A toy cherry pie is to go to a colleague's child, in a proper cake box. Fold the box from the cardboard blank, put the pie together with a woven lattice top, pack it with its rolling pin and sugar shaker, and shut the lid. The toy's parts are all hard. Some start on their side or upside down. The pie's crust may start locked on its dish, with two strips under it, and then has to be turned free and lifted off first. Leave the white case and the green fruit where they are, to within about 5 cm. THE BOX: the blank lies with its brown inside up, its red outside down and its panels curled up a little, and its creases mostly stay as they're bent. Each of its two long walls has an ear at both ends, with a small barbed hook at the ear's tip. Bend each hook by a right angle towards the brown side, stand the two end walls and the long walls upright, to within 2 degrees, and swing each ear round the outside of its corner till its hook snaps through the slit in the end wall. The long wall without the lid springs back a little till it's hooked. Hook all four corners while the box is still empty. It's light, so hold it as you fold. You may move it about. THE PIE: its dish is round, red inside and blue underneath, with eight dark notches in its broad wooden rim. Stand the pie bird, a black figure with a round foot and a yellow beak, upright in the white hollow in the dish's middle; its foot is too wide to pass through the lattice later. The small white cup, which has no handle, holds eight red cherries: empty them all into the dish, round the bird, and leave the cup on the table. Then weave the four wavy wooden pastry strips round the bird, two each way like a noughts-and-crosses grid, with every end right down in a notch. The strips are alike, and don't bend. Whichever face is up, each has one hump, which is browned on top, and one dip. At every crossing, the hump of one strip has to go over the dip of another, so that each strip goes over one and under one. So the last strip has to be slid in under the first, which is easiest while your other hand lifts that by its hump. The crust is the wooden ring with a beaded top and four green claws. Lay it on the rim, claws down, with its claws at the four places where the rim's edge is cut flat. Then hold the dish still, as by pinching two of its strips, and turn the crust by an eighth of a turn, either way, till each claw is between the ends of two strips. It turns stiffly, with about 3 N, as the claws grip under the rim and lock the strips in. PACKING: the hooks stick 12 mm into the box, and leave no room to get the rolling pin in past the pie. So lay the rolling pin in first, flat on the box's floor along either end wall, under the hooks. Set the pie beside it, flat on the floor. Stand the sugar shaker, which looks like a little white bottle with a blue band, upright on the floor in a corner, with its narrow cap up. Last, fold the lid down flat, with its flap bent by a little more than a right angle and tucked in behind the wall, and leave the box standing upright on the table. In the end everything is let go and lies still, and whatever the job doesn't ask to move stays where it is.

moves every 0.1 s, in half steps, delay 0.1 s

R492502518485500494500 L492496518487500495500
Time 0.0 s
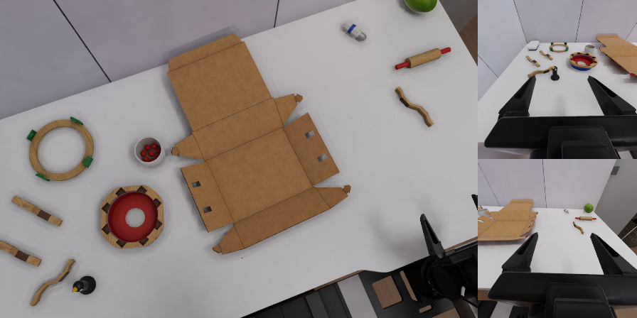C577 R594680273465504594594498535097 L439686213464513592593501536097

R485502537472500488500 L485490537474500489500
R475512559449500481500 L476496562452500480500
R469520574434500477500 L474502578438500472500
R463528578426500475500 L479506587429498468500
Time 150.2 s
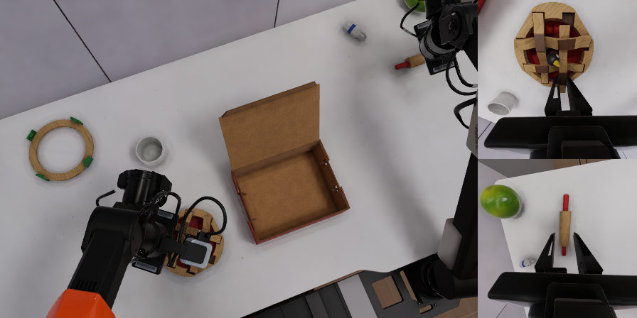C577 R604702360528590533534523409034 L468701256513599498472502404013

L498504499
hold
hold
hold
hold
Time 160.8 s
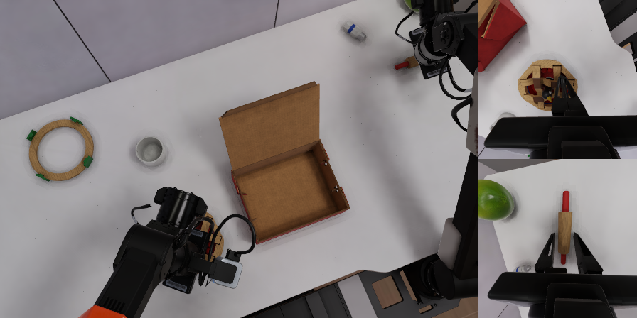C577 R604709362528590534534524409034 L483701247522597494471500404000

R500508500498498499466
R500504500497500501477
R500504500497500501477
R500506500500500500477
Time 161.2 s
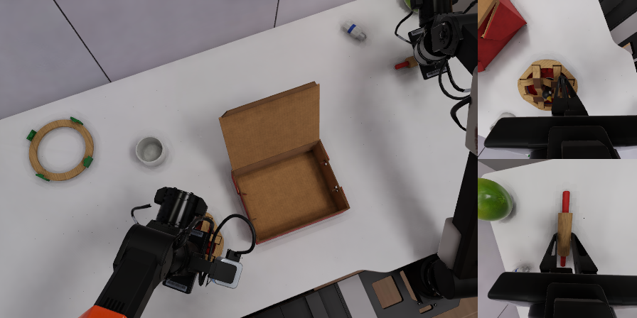C577 R605710362528590533534523409024 L483701247522597494471500404000

R501506498
R501504498
R499504497
hold
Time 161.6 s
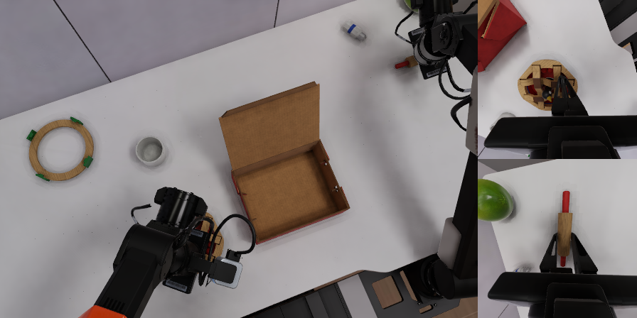C577 R605710362528590534534524409024 L483701247522597494471500404000

R500482500 L499482502
R500464500 L499464502
R492442482502494501490 L488454514504488500514
R485428463504486502490 L475454524508478501506
R479416435504478502490 L450478546512454503505
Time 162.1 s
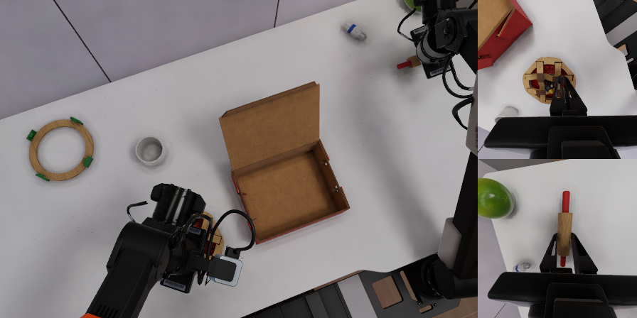C577 R604706359527591532537521409024 L482695248522597496476501403005

R476408418507474503490 L433502563512436503500
R466414410509470504490 L422516567513428501507
R459420411511470505490 L421518564513428499505
R440440414511464505490 L419520564514430497508
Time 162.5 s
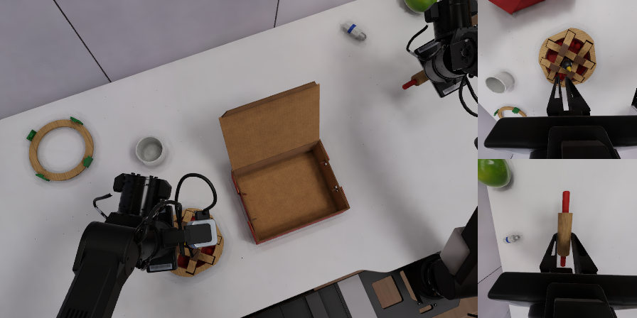C577 R599695343519592534553520417024 L471694260519597514519510402010

R430456419511460505490 L419522564514430497506
R419470418508458506490 L419522564513428495509
R417476420508458506490 L422524563515430491506
R415480419508458506490 L422524563517430490508
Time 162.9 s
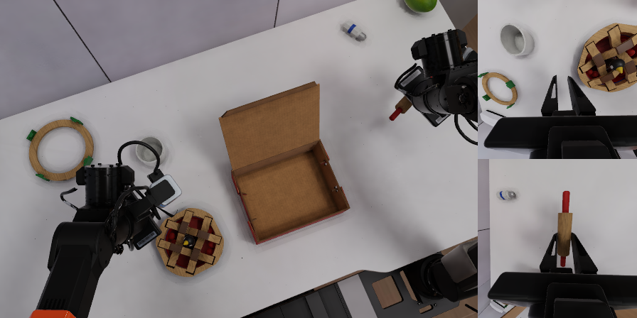C577 R585691327506592539572523435024 L456696274511594533565518426021

R415482419507458505490 L420526562517430490506
R414482421507458505490 L422526563518432488507
R414484421508458508490 L422528563519432486505
R414486421508458508490 L420528562521434485500
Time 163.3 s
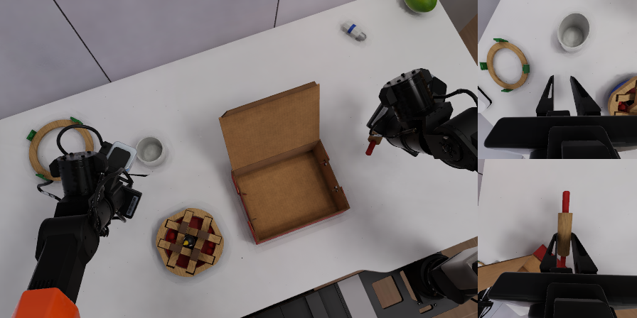C577 R568690311493591540587525458024 L441699288498587549594519471030

R416486421506458507490 L422528563522436483500
R414488421506458507490 L423528561523438481500
R414492421506458507490 L426530558525440482500
R411492424504458506490 L443526543518458488500
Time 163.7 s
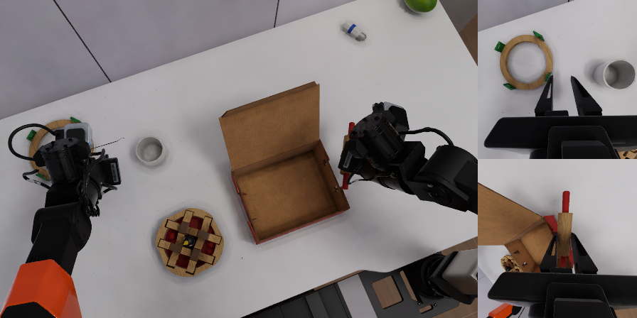C577 R551690296478590538595529486024 L427701301483578560598506519031

R407492426504456506490 L462524528509474493500
R399494440503458508490 L482516512503488497500
R395500452501462507490 L492510503
R392502468502466505490 L496508500
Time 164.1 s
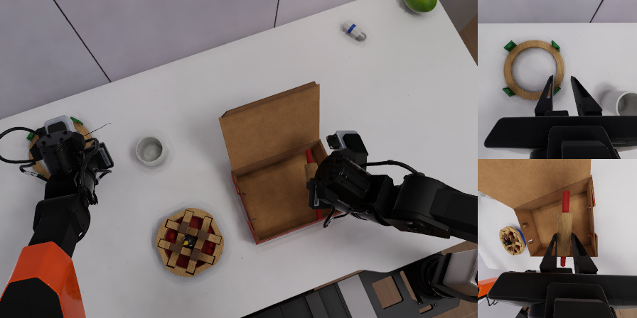C577 R533689282465588531594532514024 L421704306476574563594500535031

R389506475503466503490 L496504498
R415506486501476503490 L496506498
R438508492499484502490 L496504498
R471504497500494500490 L496504498
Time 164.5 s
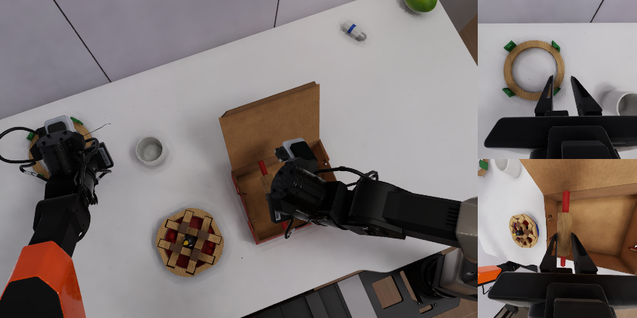C577 R515690278457587524588534532024 L421704306476574563594500535031

R487498499
R496494498
R496492498
R498492499
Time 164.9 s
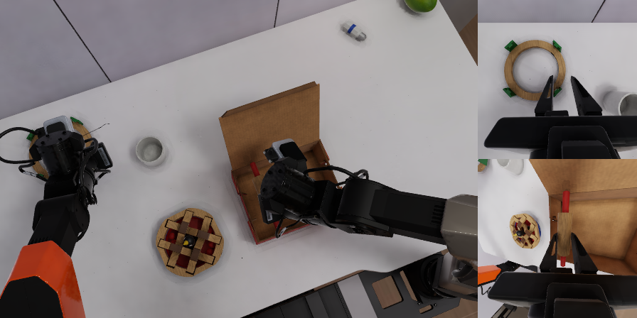C577 R513690278457588523588534534024 L420704306476574563594500535031

R498492499
R497494501
R497496501
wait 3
R501514498
R503530499502502501490
R503548497
